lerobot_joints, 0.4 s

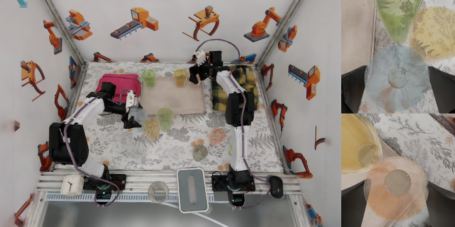R joints 9 137 116 -22 -28 -23, 595 -150 80, 57 56 -60, 70 -72 -1, 83. L joints -6 92 63 -49 60 77, 292 146 127, 3 -89 -46, -100 -4 0, 95. Camera -137 -6 946, 48 0 -88, 1 -100 0
{"right_j1.pos": 8.5, "right_j2.pos": 137.2, "right_j3.pos": 116.5, "right_j4.pos": -22.2, "right_j5.pos": -28.2, "right_j6.pos": -23.3, "right_grip.pos": 87, "left_j1.pos": -5.7, "left_j2.pos": 91.7, "left_j3.pos": 62.6, "left_j4.pos": -48.9, "left_j5.pos": 60.2, "left_j6.pos": 76.7, "left_grip.pos": 100}

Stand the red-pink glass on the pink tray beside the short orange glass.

{"right_j1.pos": 8.4, "right_j2.pos": 137.1, "right_j3.pos": 116.1, "right_j4.pos": -21.9, "right_j5.pos": -28.2, "right_j6.pos": -23.3, "right_grip.pos": 49, "left_j1.pos": -5.7, "left_j2.pos": 91.8, "left_j3.pos": 62.6, "left_j4.pos": -48.6, "left_j5.pos": 60.2, "left_j6.pos": 76.5, "left_grip.pos": 96}
